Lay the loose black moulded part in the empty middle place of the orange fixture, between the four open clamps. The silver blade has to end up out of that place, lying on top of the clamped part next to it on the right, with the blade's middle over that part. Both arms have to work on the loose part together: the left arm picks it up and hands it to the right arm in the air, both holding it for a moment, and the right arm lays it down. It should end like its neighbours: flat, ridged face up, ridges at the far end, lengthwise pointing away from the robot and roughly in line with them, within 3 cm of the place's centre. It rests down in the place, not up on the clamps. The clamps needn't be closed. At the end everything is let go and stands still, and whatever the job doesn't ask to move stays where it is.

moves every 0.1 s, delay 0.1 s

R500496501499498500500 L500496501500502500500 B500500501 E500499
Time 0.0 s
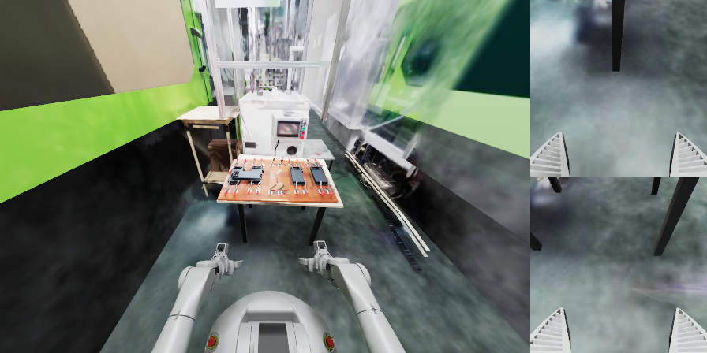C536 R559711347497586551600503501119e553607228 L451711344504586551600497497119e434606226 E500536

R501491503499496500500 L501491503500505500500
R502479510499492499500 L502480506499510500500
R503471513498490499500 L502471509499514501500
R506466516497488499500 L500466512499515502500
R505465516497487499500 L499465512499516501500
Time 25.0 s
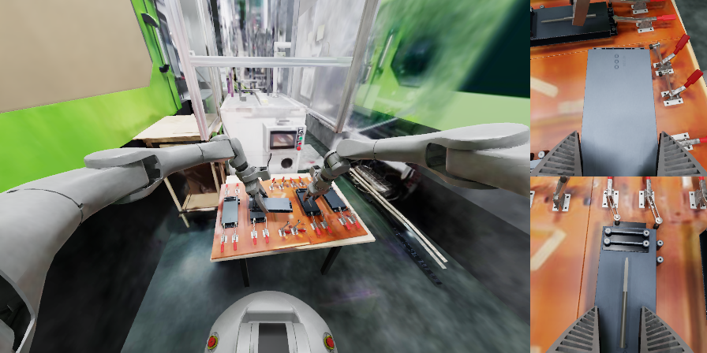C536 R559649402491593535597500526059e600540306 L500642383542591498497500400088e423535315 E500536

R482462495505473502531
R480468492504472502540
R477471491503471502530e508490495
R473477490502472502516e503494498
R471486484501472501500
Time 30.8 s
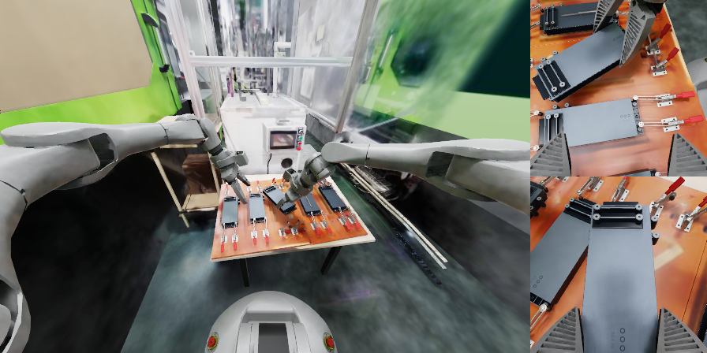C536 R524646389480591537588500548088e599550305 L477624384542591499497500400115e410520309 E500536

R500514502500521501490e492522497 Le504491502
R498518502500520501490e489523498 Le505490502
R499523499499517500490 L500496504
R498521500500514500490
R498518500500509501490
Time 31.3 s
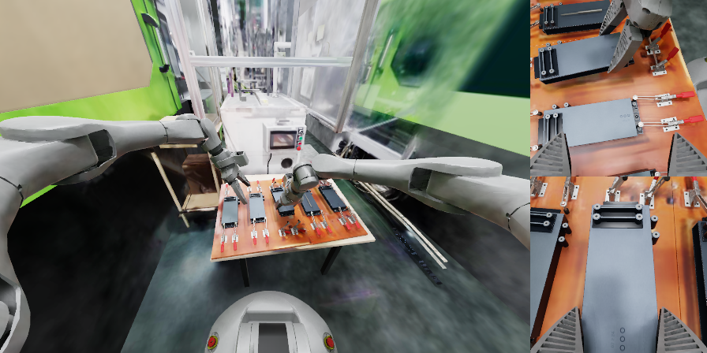C536 R525655390494590542599500515088e594558305 L477624384542591499497500400115e411518310 E500536

R498516499500504501490
R499510500e498496503
R500506501e499492505 Le504491501
R499495507 Le504492501
R499495506 L500495503
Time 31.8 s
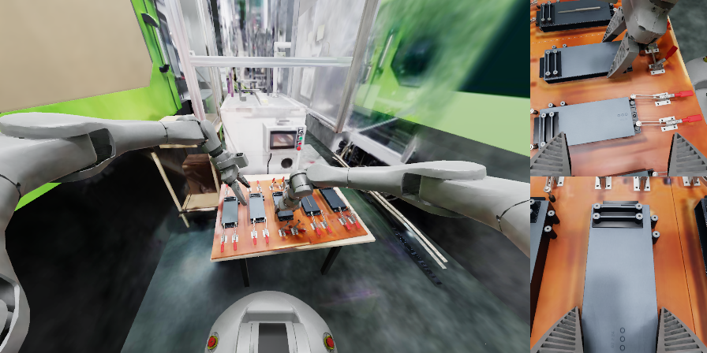C536 R524660389494590542599500513088e593560305 L477625384542591498497499400115e412517310 E500536

R499497503
R500497503 L498503498
R500497502 L498503498
R500498502
R500499502
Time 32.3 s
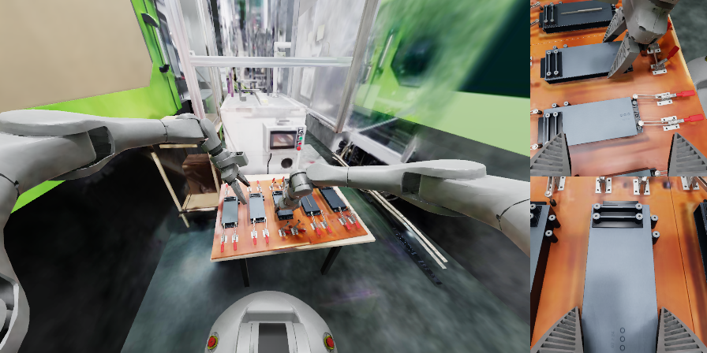C536 R524660390494590542599500513088e593559305 L476624384542591499497500400115e412516310 E500536

hold
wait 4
R500502500
R500503500
R500505500
R501505499e499493504
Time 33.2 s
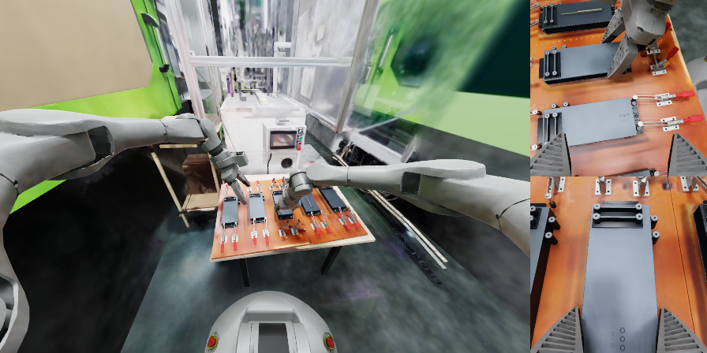C536 R524661390494590542599501513088e593559305 L477624384542591499497500400115e412516310 E500536

R501504499e499491504
R499496504501500500519
R498498502500500500519
R500500500500500500518
hold
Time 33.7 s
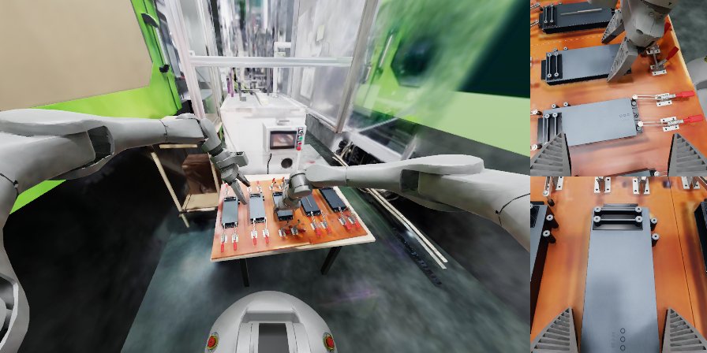C536 R524661390494590543599500513105e593557306 L477624384542591499497500400115e412516310 E500536

hold
hold
hold
R501492497
R501484495
R502466488501501500500
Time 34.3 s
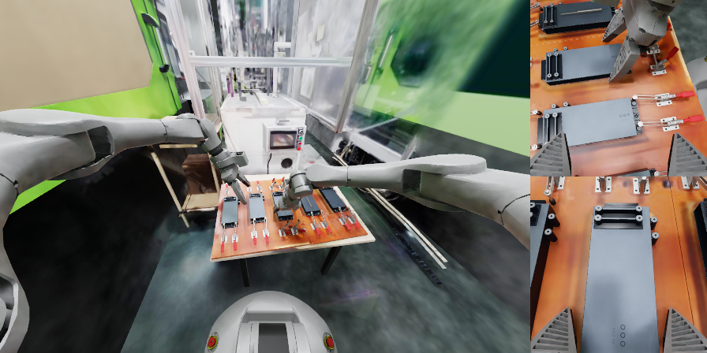C536 R524657388495590543599500513105e597554305 L477624384542591499497500400115e412516310 E500536

R502451482503501501500
R502446478505500501500e529471491
R505446476506500501500e529469488
R503456484505500501500
R503471490504501501500
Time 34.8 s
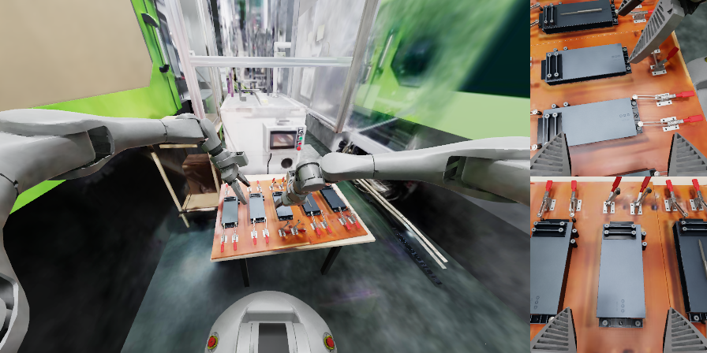C536 R525635378493587549599500513105e605545302 L477624384542591499497500400115e412516310 E500536

R502487495
R500492501
R501498501
hold
hold
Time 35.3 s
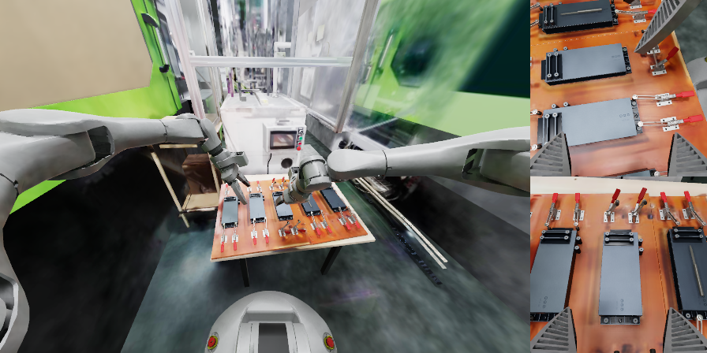C536 R526632377493586551599500513105e608541301 L477624384542591499497500400115e412516310 E500536

hold
hold
hold
hold
hold
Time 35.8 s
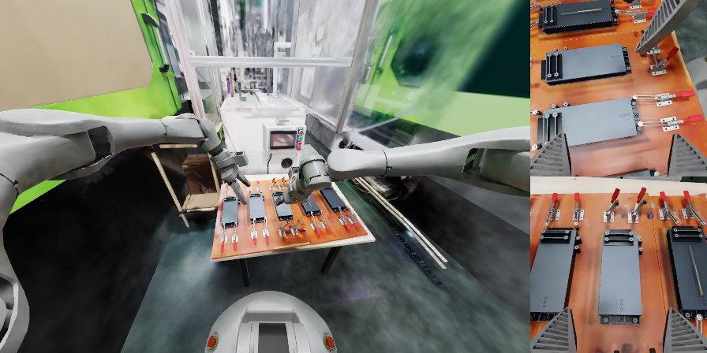C536 R526632377493586551599500513105e608541301 L477624384542591499497500400115e412516310 E500536

hold
hold
hold
hold
hold
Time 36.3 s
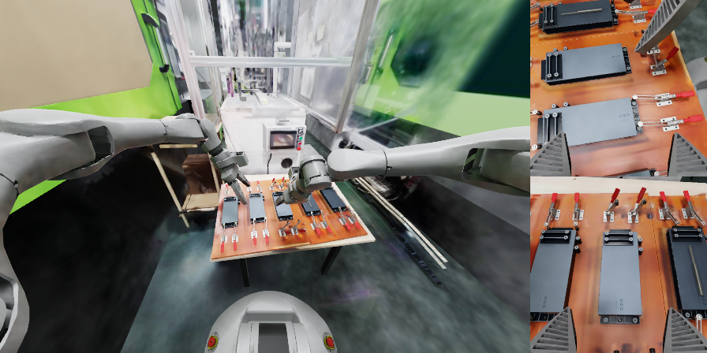C536 R526632377493586550599500513105e608541301 L477624384542591499497500400115e412516310 E500536

done
